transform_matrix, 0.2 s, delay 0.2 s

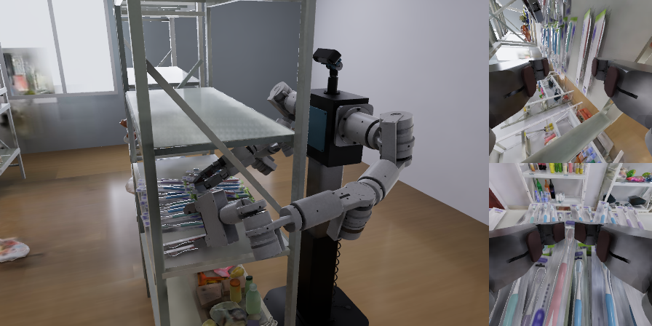R 590 -108 84, 87 -4 -49, -4 -100 1, 20. L 682 271 107, 16 -83 -53, -11 52 -85, 101. Camera 892 1350 733, -32 -88 -34, -94 34 0
right matrix: 0.492 -0.042 0.869 0.590 -0.015 -0.999 -0.039 -0.108 0.870 0.007 -0.492 0.084; gripper: 0.020
left matrix: -0.982 -0.109 0.156 0.682 -0.191 0.518 -0.834 0.271 0.010 -0.848 -0.529 0.107; gripper: 0.101

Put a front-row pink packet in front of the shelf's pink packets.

right matrix: 0.374 -0.026 0.927 0.616 -0.008 -1.000 -0.024 -0.116 0.928 0.002 -0.374 0.082; gripper: 0.019
left matrix: -0.980 -0.113 0.162 0.684 -0.198 0.518 -0.832 0.273 0.010 -0.848 -0.530 0.107
